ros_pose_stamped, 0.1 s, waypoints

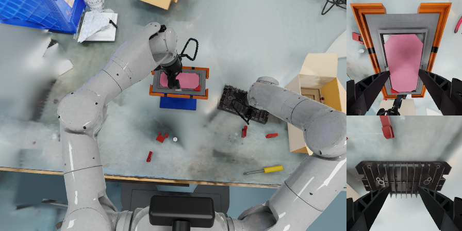R 496 -293 70, 25 -8 -97, 29 96 0, 64. L 534 17 181, 0 -26 -96, 100 -3 1, 77. Camera 99 18 1038, 31 2 -95, 5 -100 0
right_pose: {position: {x: 0.4959, y: -0.2927, z: 0.0697}, orientation: {x: 0.145, y: 0.981, z: -0.019, w: 0.130}}
right_gripper: {position: 0.0641}
left_pose: {position: {x: 0.5342, y: 0.0167, z: 0.1808}, orientation: {x: 0.711, y: 0.691, z: -0.092, w: 0.096}}
left_gripper: {position: 0.0772}

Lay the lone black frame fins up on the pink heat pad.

right_pose: {position: {x: 0.5020, y: -0.2944, z: 0.0457}, orientation: {x: 0.145, y: 0.980, z: -0.020, w: 0.132}}
right_gripper: {position: 0.0639}
left_pose: {position: {x: 0.5338, y: 0.0247, z: 0.2088}, orientation: {x: 0.709, y: 0.693, z: -0.095, w: 0.092}}
